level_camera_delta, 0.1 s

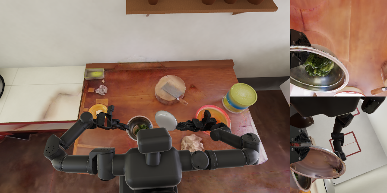R 232 1096 366, -98 -15 -15, -20 34 92, 7. L -117 1225 389, 65 76 1, 76 -65 2, 11. Camera 1472, 1 88 48, 100 -1 0

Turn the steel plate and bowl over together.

R486480504485494509493 L512488507500501500489
